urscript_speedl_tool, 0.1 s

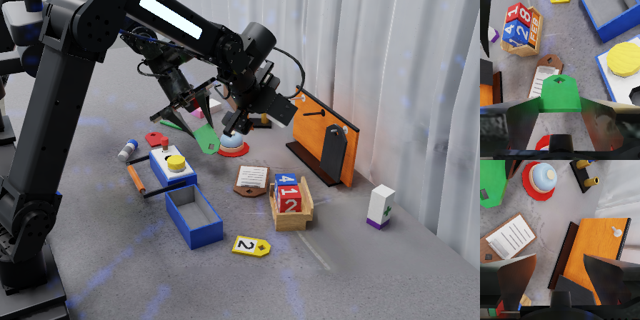R 37 446 901, 26 77 58, 52 -62 59, 59. L -83 502 938, 52 72 -46, -84 51 -15, 43. Camera 611, 0 53 85, 100 0 0

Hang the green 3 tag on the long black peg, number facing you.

speedl(in_tool([-0.002, -0.001, -0.004, 0.00, 0.00, 0.00]), a=5) # right
rq_move(71) # right
speedl(in_tool([-0.036, -0.023, 0.016, 0.17, -0.07, 0.57]), a=5) # left
rq_move(153) # left
